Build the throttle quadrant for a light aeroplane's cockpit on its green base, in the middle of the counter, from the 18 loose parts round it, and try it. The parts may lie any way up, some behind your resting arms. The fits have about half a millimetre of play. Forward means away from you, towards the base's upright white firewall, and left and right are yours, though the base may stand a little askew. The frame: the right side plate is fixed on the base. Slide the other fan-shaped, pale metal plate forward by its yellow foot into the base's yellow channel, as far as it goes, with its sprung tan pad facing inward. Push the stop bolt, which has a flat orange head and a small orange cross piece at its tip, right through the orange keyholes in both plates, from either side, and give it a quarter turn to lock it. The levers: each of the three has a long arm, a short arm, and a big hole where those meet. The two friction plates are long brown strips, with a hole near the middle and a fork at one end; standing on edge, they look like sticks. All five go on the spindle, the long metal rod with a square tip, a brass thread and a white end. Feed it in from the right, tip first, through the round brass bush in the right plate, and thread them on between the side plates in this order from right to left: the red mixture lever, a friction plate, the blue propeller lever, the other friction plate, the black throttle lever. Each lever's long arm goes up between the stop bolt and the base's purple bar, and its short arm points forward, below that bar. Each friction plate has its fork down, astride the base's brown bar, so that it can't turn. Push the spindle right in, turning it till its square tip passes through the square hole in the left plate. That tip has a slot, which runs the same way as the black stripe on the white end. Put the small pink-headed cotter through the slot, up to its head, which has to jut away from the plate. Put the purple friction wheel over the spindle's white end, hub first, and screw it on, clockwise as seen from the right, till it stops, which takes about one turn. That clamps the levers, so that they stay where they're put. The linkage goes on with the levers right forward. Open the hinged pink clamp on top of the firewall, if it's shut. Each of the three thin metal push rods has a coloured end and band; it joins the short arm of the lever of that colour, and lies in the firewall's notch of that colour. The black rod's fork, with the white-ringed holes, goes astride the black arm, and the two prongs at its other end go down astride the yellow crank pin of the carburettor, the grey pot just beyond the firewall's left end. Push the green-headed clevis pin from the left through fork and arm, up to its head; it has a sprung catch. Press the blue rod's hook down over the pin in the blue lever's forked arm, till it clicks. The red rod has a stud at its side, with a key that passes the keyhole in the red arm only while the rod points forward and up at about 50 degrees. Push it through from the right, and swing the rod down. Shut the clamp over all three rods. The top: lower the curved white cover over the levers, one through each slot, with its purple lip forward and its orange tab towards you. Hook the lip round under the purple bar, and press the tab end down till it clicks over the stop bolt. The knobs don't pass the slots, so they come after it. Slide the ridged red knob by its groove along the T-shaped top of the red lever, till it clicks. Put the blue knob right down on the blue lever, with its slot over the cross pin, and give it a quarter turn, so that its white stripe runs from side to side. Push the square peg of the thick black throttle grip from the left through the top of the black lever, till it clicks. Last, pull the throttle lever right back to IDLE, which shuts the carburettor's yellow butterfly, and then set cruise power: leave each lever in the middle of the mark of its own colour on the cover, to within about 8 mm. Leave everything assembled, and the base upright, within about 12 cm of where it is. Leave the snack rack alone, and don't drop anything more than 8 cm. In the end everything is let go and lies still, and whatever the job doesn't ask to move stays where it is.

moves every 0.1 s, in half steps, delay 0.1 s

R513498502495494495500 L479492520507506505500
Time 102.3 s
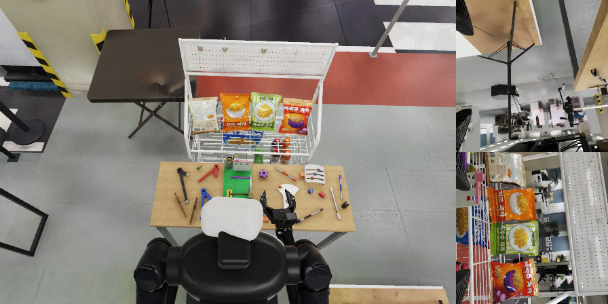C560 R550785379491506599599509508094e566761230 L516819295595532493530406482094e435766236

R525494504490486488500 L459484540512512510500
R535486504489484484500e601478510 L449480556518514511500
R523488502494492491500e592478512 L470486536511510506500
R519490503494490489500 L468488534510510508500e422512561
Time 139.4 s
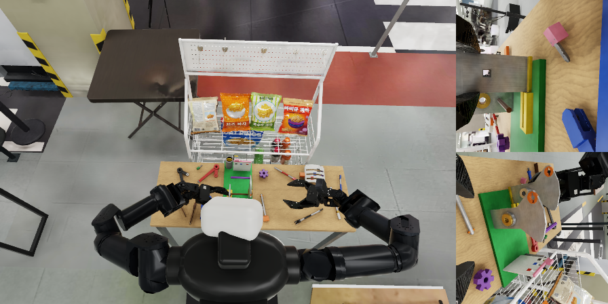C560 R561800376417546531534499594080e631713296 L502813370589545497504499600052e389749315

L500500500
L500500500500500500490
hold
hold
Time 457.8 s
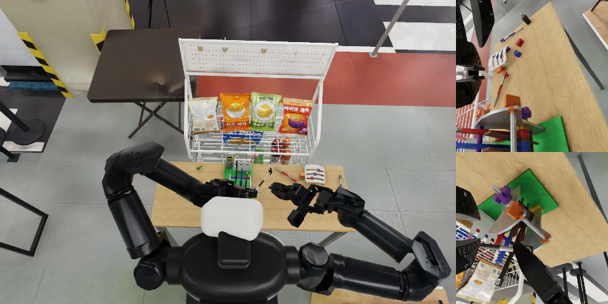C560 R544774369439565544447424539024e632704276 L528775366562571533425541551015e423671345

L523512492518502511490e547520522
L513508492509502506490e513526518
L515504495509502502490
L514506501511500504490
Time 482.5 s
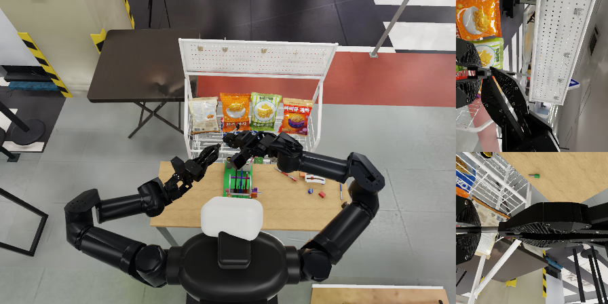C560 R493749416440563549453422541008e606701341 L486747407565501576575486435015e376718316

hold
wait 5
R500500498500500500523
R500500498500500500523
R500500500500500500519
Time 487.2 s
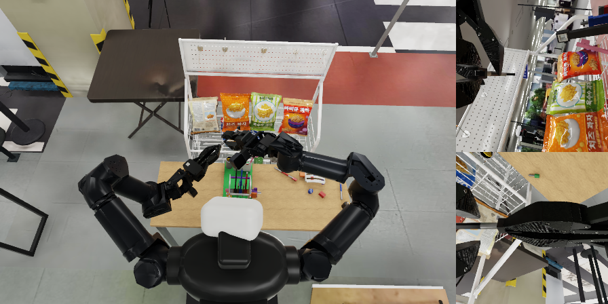C560 R492749416440563549453422541030e606701341 L487746406565501576425514564015e397689339

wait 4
R504502497
R505504495502502500500
R506504497502502500470
R501504496500500500470
R502502500500500500479
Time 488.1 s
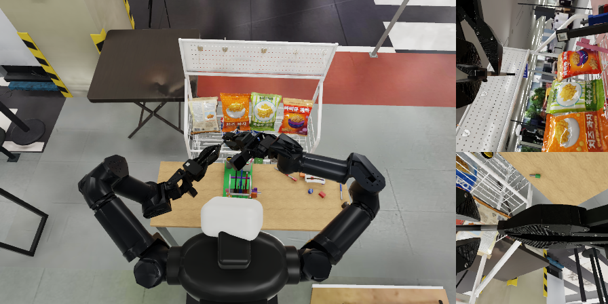C560 R493749416440562550453422541015e606701340 L487746406565500576424514564015e397689339

R502500500500500500493
R502500500500500500493
R502500500500500500493
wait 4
L500500500500500500514
L500500500500500500514
L500500500500500500512
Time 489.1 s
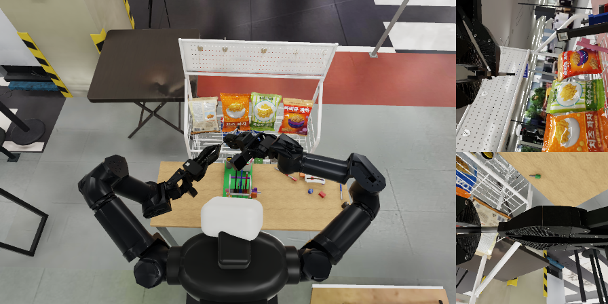C560 R493749416440562550453422541008e606701340 L487746406565500576424514564019e397689339

L500500500500500500506
hold
hold
hold
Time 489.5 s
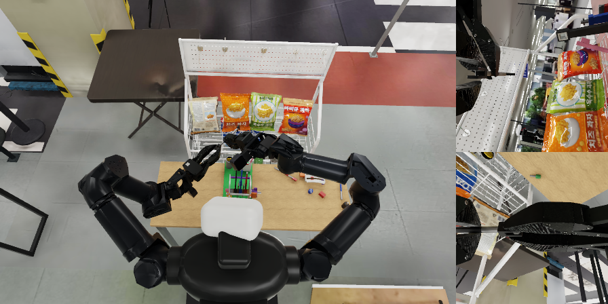C560 R493749416440562550453422541008e606701340 L487746406565500576424514564027e397689339

hold
L487500486
L479500475
L476498478
L486496488
L486496492e480500481
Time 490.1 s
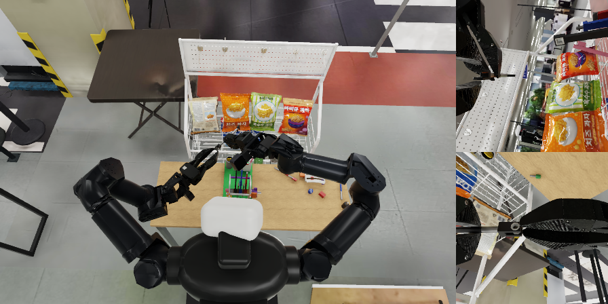C560 R493749416440562550453422541008e606701340 L484746402565501576425514564027e394689337

L486496490e478500480
L488496488
L490496490
L488498492
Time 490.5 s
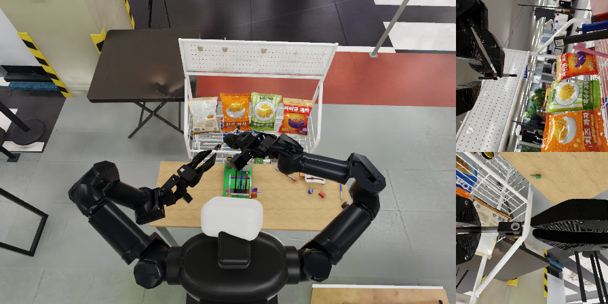C560 R493749416440562550453422541008e606701340 L482746400565501576425514564027e391689334

L488498492
L488498492
L493496495
L496498501
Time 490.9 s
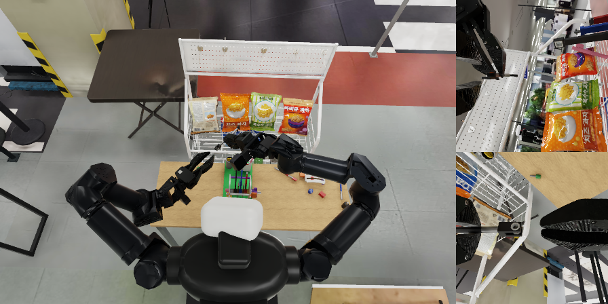C560 R493749416440562550453422541008e607701340 L480746398565501576425514564027e390689332

L498498502
L496498503
L496498503
hold
L498498502
L498498502
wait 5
R520500500510488500493 L493508497487498494500
R541500503520476498493 L489520496473494489500
R557506510520476498493 L489526496467492486506
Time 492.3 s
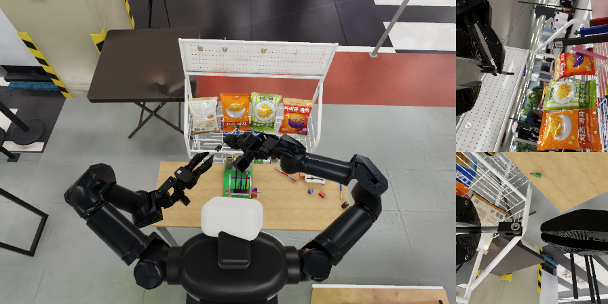C560 R497749415436559549449419530008e610702337 L479748398563505577424523561027e389688331

R550504505520476498493 L494526499467494486506
R546502506522476498493 L494526501467492484507e483492477
R542502506522474498493 L494526501467492484500e476496468
R542502506520474498493 L496520501468492483505
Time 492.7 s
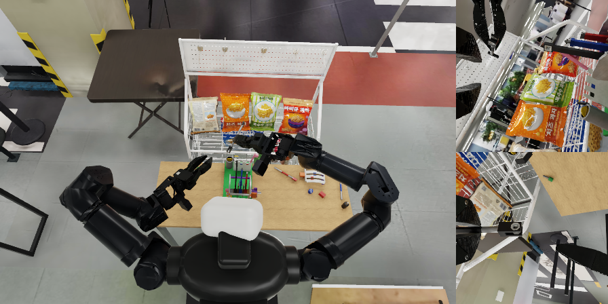C560 R504749416428553545445417508008e615703331 L477754398560517578425543549034e388685328

R542502508522476498493 L496518503468492483500
R542510508522478496493 L498520502467494484505
R542520506520476496493 L496518503468494483500
R540540507518480499493 L496514503473492485506
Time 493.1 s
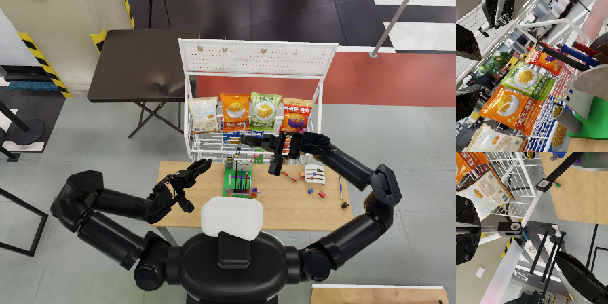C560 R511750416420547538444419483008e617704330 L476760398559529575428562532038e383685322

R540560507514484499493 L496514503473492487505
R530558498508486499493 L500508502479496488500
R521558504508490497493 L497508507481496487500
R511564506510488498493 L495518505475494486500
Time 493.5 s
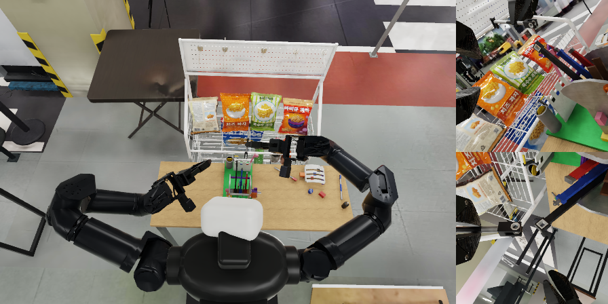C560 R518760417416544532446422467008e616706330 L475763399559538572434573516043e380686317

R509556502506490499493 L497510505480494491500
R491548506504496499493 L497510505480494490506
R468546512504496501493 L496520503471494485506
R452552505e468512534 L493522507468492483507
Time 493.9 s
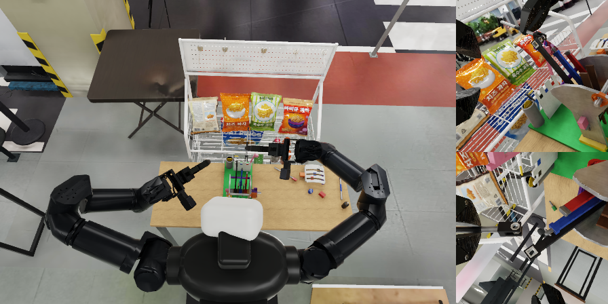C560 R516771418415543529448425460008e613710334 L474768399559546566440580499046e378687315

R450546507e465508533 L493522507468492483500
R464546501494500499493 L492524503467492484505
R477550496490500500493 L493526505467492486500
R493558493488500500493 L493526505469492485505
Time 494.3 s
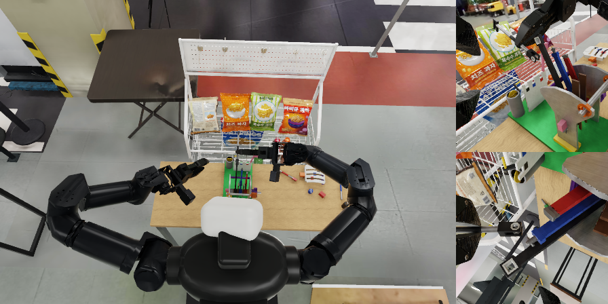C560 R507781419414543527449423461008e607713340 L473773400562554557451583475052e378689315

R498558488488500500493 L492526503467492484500
R504560487487502498493 L492528503467492484506
R503558485486500501493 L493526505467492486505
R502558487484500501493 L494528503467492486506
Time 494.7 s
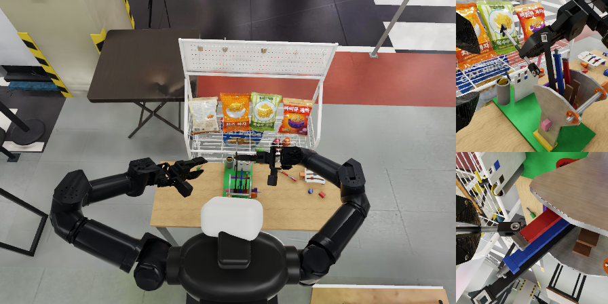C560 R506792416414546523449420468008e603717343 L471778400566559547462580453057e379690318

R503560493484502499493 L495528505467492484500
R503560493484500501493 L492530503467492484505
R505562495482500501493 L493528505467492486500
R508540499490502500493 L494528503467492486505
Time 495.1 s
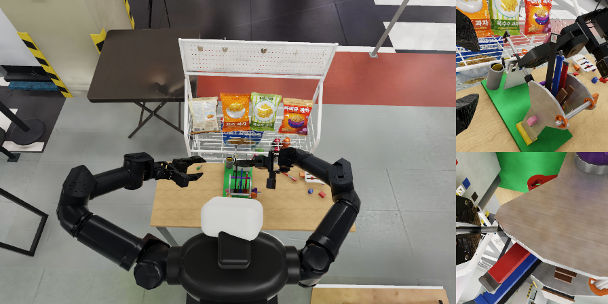C560 R506804414413547517450416477008e597722346 L470784401570561535474569432062e381693323

R507512503 L494528503467492484500
R503500504 L492530503465490484506
L492530503467490484500
L494530503467492484506
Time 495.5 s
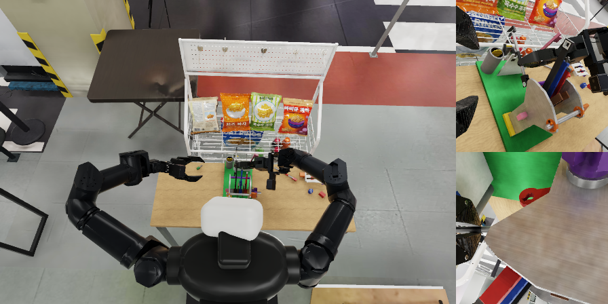C560 R506808414414548517449416480008e595724347 L469789401577560523488549414068e385699329

L494532503467492486500
L495528505467492486505
L494528503467492484500
L496518503482494491500
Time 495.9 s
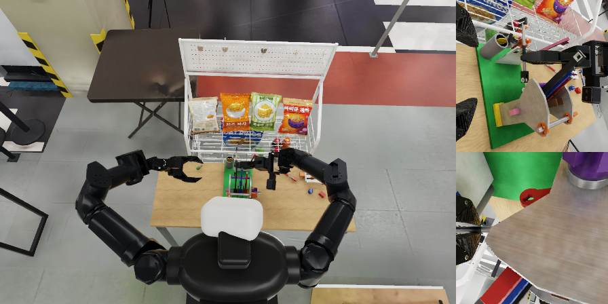C560 R506808414414548517450416480008e595724347 L468794402582556514496530405072e387706333

L498518500484496493500
L500514502478496490500
L496520501478494490500
L498512502489496494500
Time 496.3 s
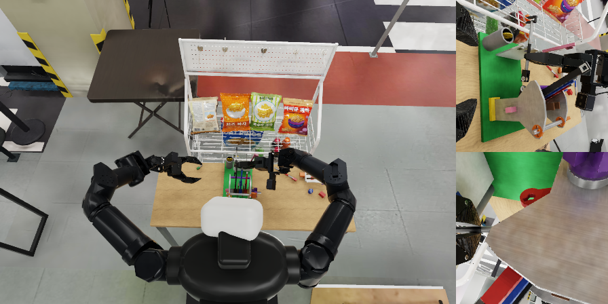C560 R506808414414548517450416480008e595724347 L467798402585552509501516401074e390711336

L500512500489498496506
L502510502484498493506
L498516502482496491505
L498516500484494493500
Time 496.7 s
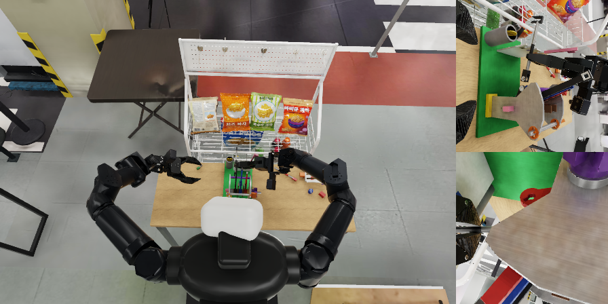C560 R506808414414548517450416480008e595724347 L467800402587549505503505400078e391715337

L500510500491496498500
hold
hold
hold
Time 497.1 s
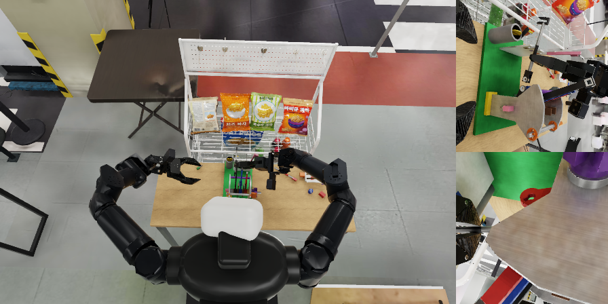C560 R506808414414548517450416480008e595724347 L466802402588547504505500400079e392717337

hold
R501502494
R504506489
R504508491
R503506495
R502502498
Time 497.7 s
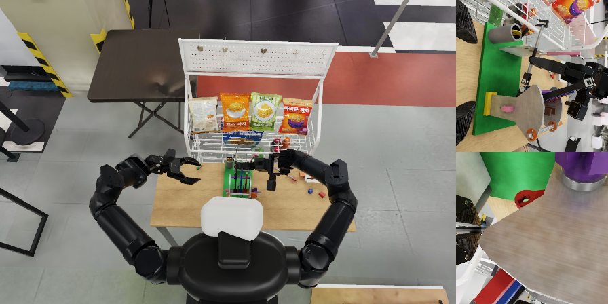C560 R506808413413547517450416480008e596724346 L466802402588547504505500400079e392717337

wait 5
R502502500
R504502499
R504502501
hold
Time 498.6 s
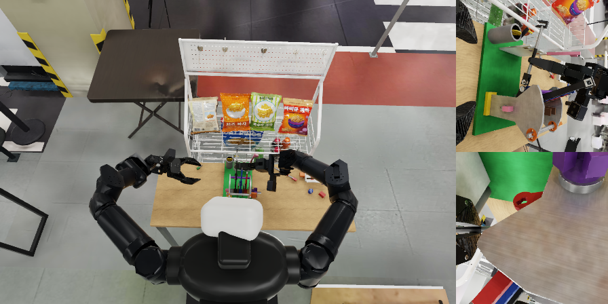C560 R507808413414548517450416480008e596724346 L466802402588547504505500400079e392717337

hold
hold
R498498498
R495498497
R495498497
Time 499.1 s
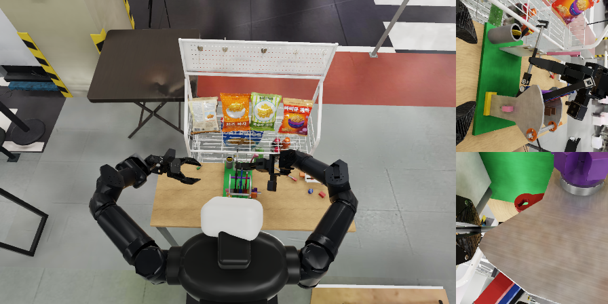C560 R507809413414548517450416480008e596724346 L466802402588547504505500400079e392717337

hold
R498498502
R500498502
R500496502
R500496502
R499498504
R498498502
hold
R499500496
R500502490
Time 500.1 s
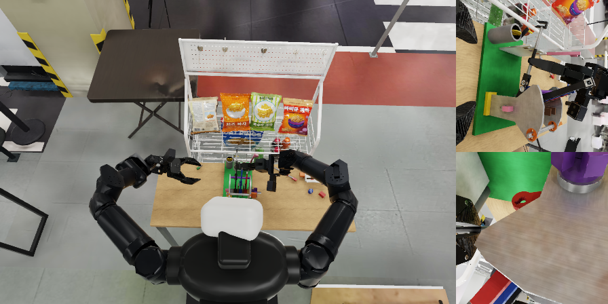C560 R507809412414548517450416480008e596724346 L466802402588547504505500400079e392717337

R501502492
R498502490
R500504488
R500502490
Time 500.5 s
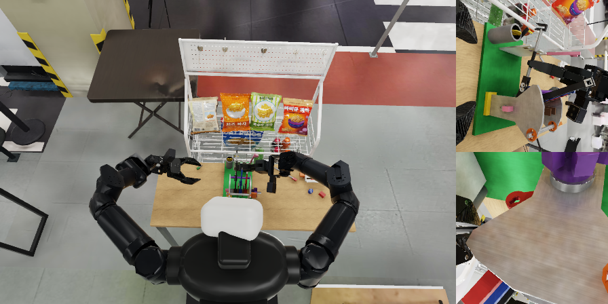C560 R507809410414548517450416480008e597724345 L466802402588547504505500400079e392717337

R498502490
R500504490
R500504490
R499502496
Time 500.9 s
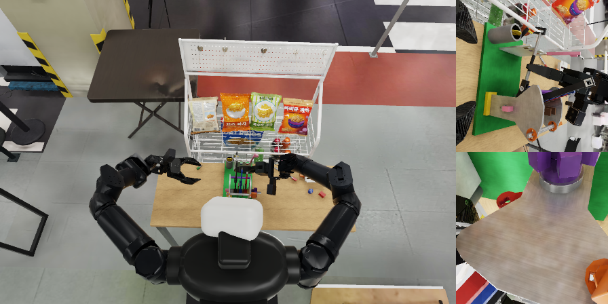C560 R507809408414548517450416480008e599724344 L466802402588547504505500400079e392717337

hold
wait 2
R500506500492500499493
R500510502482500499493
R501510506480500500493
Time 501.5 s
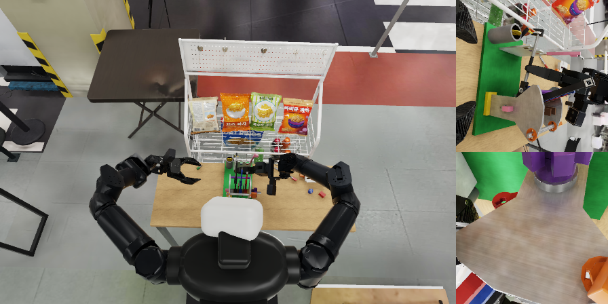C560 R507811408414549514450415484008e597725345 L466802402588547504505500400079e392717337

R502510510480502502493
R501506508488502502493
R503504504
hold
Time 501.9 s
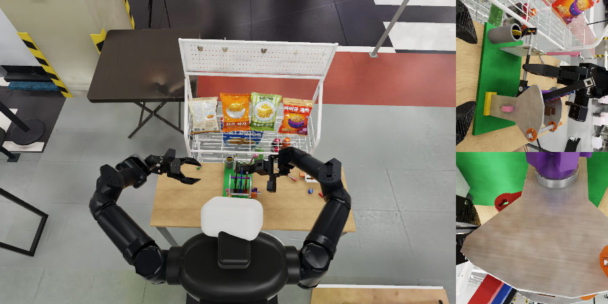C560 R507812409413549509450414493008e591726348 L466802402588547504505500400079e392717337

hold
hold
L490518510500486498492
L480536522497470496492
L473550517495464495485
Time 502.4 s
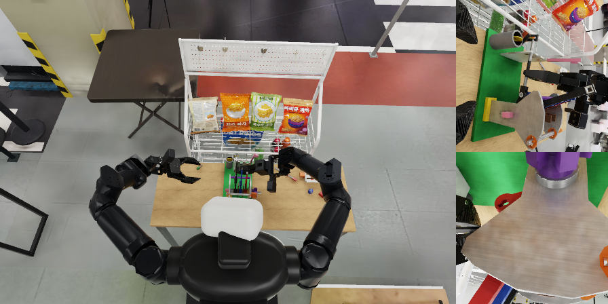C560 R507812409413549509450413494008e591726348 L465804405588546511513500401076e392718337

L475548517495466495488
L475546519497466494484
L476544523497464496488
L475548519495464497484
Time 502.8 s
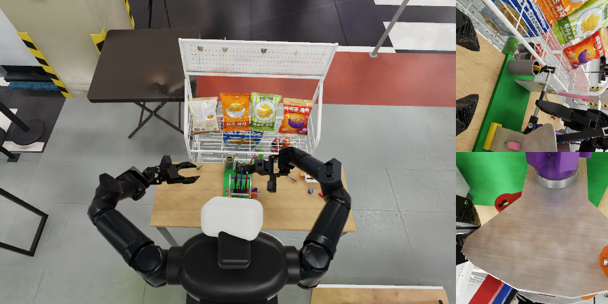C560 R507812409413549509450413494008e591726348 L459813410583544533538497408060e389724333

L475546519497466494488
L485528507497482496492
L487526506498484498488
L483524517499476496490
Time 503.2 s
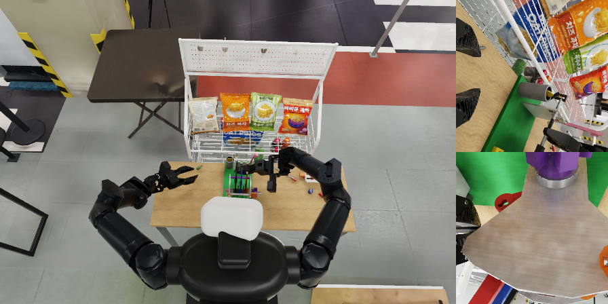C560 R507812409413549509450413494008e591726348 L455821413576543549556494417046e389729331

L485532509497478496493
L492518503498490498500
L495512505498492498490
L492512510500488498491
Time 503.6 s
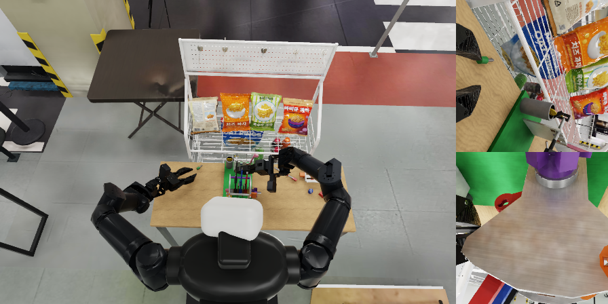C560 R507812409413549509450413494008e591726348 L452825416571542557565492425038e390732330

L492516503500488500493
L492514503500490500500
L495512505498492498500
L495512505498492498500
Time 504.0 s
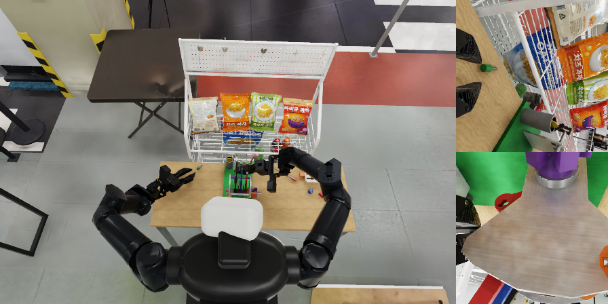C560 R507812409413549509450413494008e591726348 L451828417566542562571491430030e390734330

L493512505500490498500
L494508503500494500500
L498504500
hold
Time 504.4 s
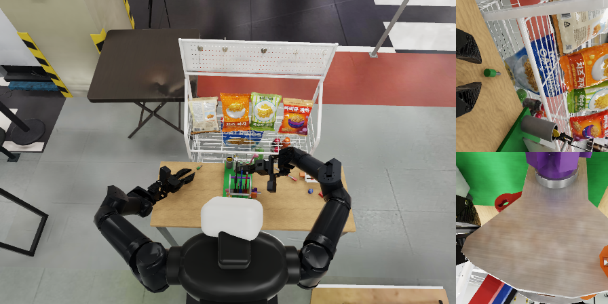C560 R507812409413549509450413494008e591726348 L450829418563542565574491434030e391735330

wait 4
L510506508
L517510517500502498500
L520510519
L511510514
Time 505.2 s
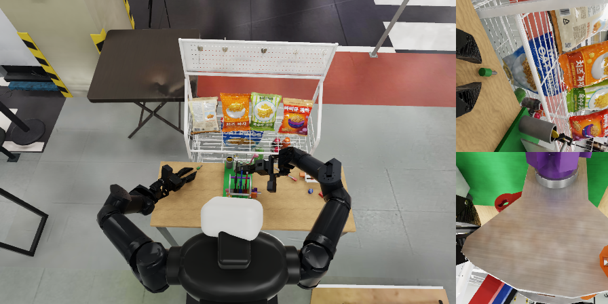C560 R507812409413549509450413494008e591726348 L453830421564541565574491433030e394737331

L510508510500502500500
L510508510
L508506511
L507506505
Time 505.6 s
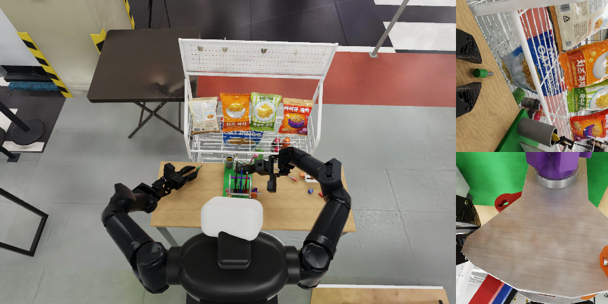C560 R507812409413549509450413494008e591726348 L455832423565541564573491432030e396739333

L507506505
L507508507
L507504505
L502504502
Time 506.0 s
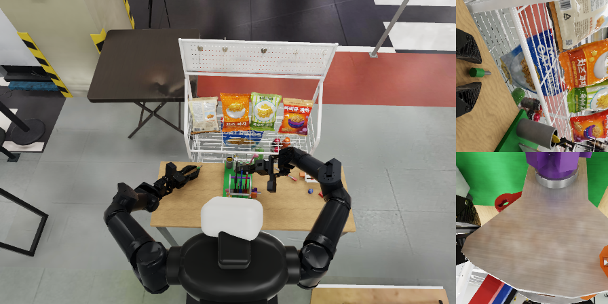C560 R507812409413549509450413494008e591726348 L456832424565541564573491432030e398740333

hold
L500502500500500498470
L500500500500500498470
L500500500500500500479
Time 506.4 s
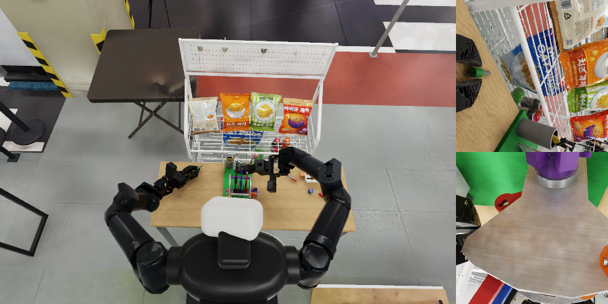C560 R507812409413549509450413494008e591726348 L456833425565541564573490432013e398740333

L500500500500500500488
L500500500500500500488
L500500500500500500488
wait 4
L500470500
L500440498
L509434494499510496490
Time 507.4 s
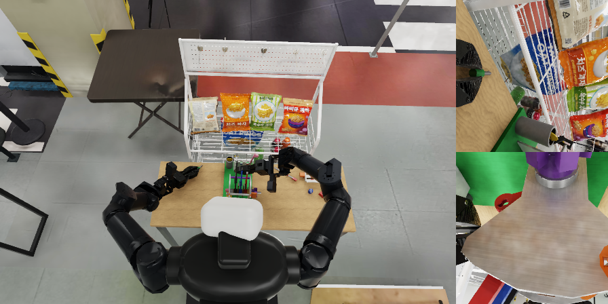C560 R507812409413549509450413494008e591726348 L456829424565542564573490432013e396738333

L525448481497518494490
L535468469497526494490
L544478461498534490490
L543486459496534491490
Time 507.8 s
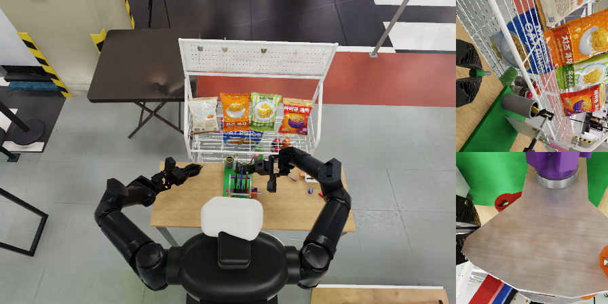C560 R507812409413549509450413494008e591726348 L464819418578539548557485419013e393731334

L544486461496534491490
L546486461496534491490
L546488461497534492490
L545488459496534491490
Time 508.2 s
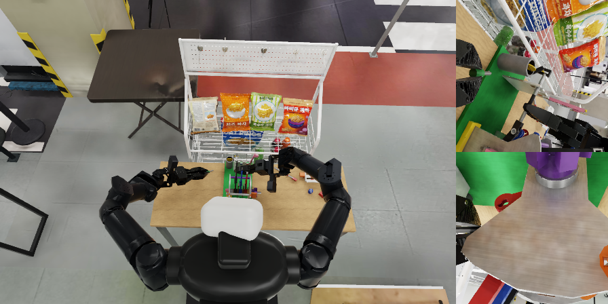C560 R507812409413549509450413494008e591726348 L474816409591534524533479408013e397733337

L546486461496534491490
L545488459496534491490
L544488463496532491490
L525494479499518494490
